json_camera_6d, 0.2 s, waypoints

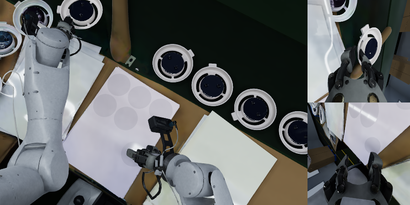R -49 151 814, -63 -12 77, 75 18 64, 60. L -295 -269 947, -5 -52 86, 45 -78 -44, 6. Camera 954, 0 -22 -98
{"right": {"position": [-0.049, 0.151, 0.814], "rotation": [0.210, -0.978, 0.022, 0.752, 0.175, 0.636], "gripper": 0.060}, "left": {"position": [-0.295, -0.269, 0.947], "rotation": [-0.892, -0.363, -0.267, 0.449, -0.776, -0.443], "gripper": 0.006}}

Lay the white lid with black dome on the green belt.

{"right": {"position": [-0.049, 0.151, 0.814], "rotation": [0.209, -0.978, 0.021, 0.753, 0.174, 0.635], "gripper": 0.060}, "left": {"position": [-0.296, -0.294, 0.969], "rotation": [-0.920, -0.263, -0.290, 0.371, -0.822, -0.432], "gripper": 0.000}}
